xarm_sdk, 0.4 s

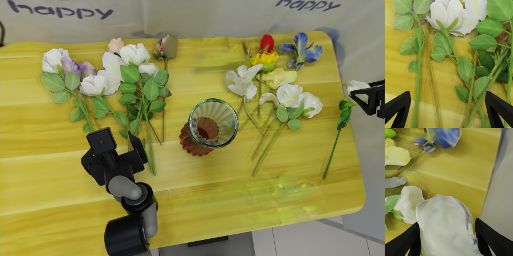R 530 -347 137, 49 14 -86, 26 -96 0, 55. L 481 291 80, 75 17 -64, 22 -97 0, 79. Camera 409 187 658, 14 -15 -98, -13 -98 13
right.set_servo_cartesian([529.7, -347.0, 137.0, -179.9, -30.9, 15.3])
right.set_gripper_position(518)
left.set_servo_cartesian([480.6, 291.3, 80.4, 180.0, -49.9, 12.9])
left.set_gripper_position(749)

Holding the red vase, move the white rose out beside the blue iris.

right.set_servo_cartesian([547.9, -346.0, 88.4, -180.5, -25.1, 15.6])
right.set_gripper_position(463)
left.set_servo_cartesian([493.5, 317.4, 81.4, 180.1, -37.5, 22.5])
left.set_gripper_position(753)
